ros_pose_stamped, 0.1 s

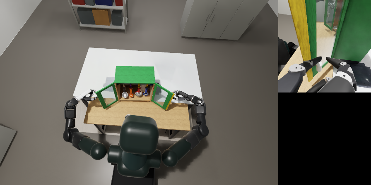R 498 -262 230, -14 92 -38, 98 18 8, 8, tips 20 77 203, 16 109 200, 3 69 135, -20 76 137, -43 84 138. L 441 356 229, 5 -96 -27, 99 2 10, 12, tips 7 94 183, 9 129 179, 20 97 133, 42 104 129, 65 111 125. Camera -82 -16 1277, 49 2 -87, 9 -100 2
right_pose: {position: {x: 0.4976, y: -0.2616, z: 0.2303}, orientation: {x: -0.513, y: -0.653, z: -0.383, w: 0.405}}
right_gripper: {position: 0.0084}
right_thumb: {thumb_x: 0.0204, thumb_y: 0.0770, thumb_z: 0.2028}
right_index: {index_x: 0.0163, index_y: 0.1090, index_z: 0.1999}
right_middle: {middle_x: 0.0034, middle_y: 0.0687, middle_z: 0.1347}
right_ring: {ring_x: -0.0202, ring_y: 0.0764, ring_z: 0.1368}
right_little: {little_x: -0.0431, little_y: 0.0844, little_z: 0.1380}
left_pose: {position: {x: 0.4410, y: 0.3562, z: 0.2285}, orientation: {x: 0.577, y: 0.548, z: -0.392, w: 0.460}}
left_gripper: {position: 0.0120}
left_thumb: {thumb_x: 0.0070, thumb_y: 0.0935, thumb_z: 0.1831}
left_index: {index_x: 0.0093, index_y: 0.1291, index_z: 0.1787}
left_middle: {middle_x: 0.0196, middle_y: 0.0969, middle_z: 0.1326}
left_ring: {ring_x: 0.0419, ring_y: 0.1038, ring_z: 0.1290}
left_little: {little_x: 0.0647, little_y: 0.1108, little_z: 0.1253}

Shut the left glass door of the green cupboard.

right_pose: {position: {x: 0.4978, y: -0.2619, z: 0.2304}, orientation: {x: -0.513, y: -0.653, z: -0.382, w: 0.405}}
right_gripper: {position: 0.0066}
right_thumb: {thumb_x: 0.0205, thumb_y: 0.0765, thumb_z: 0.2029}
right_index: {index_x: 0.0163, index_y: 0.1092, index_z: 0.2000}
left_pose: {position: {x: 0.4431, y: 0.3519, z: 0.2281}, orientation: {x: 0.582, y: 0.546, z: -0.393, w: 0.457}}
left_gripper: {position: 0.0091}
left_index: {index_x: 0.0093, index_y: 0.1292, index_z: 0.1787}
left_little: {little_x: 0.0646, little_y: 0.1108, little_z: 0.1253}
